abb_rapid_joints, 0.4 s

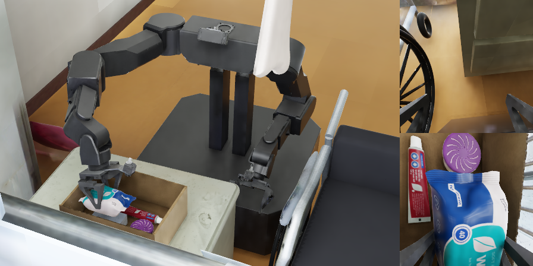R joints -95 16 92 -39 -61 60 48, 760 -99 99, 31 25 -92, 95 -4 31, 71. L joints -35 -3 -6 120 -1 1 -35, 348 174 -198, 76 -7 -65, -9 -100 0, 99. Torso joints 300. Base. Camera 1780 564 1230, -74 -29 -61, -36 93 0
T_ROB_R: MoveAbsJ [-94.5,15.6,91.6,-39.4,-61.4,60.2,48.1], vmax, fine, tool0;
T_ROB_R: g_MoveTo 70.6;
T_ROB_L: MoveAbsJ [-34.9,-3.2,-5.5,119.8,-0.6,1.1,-34.9], vmax, fine, tool0;
T_ROB_L: g_MoveTo 98.9;
Set_torso [300.0];
Set_base [0.0,0.0,0.0];

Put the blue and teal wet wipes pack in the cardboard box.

T_ROB_R: MoveAbsJ [-92.4,15.6,89.2,-39.4,-58.6,59.9,48.1], vmax, fine, tool0;
T_ROB_R: g_MoveTo 63.5;
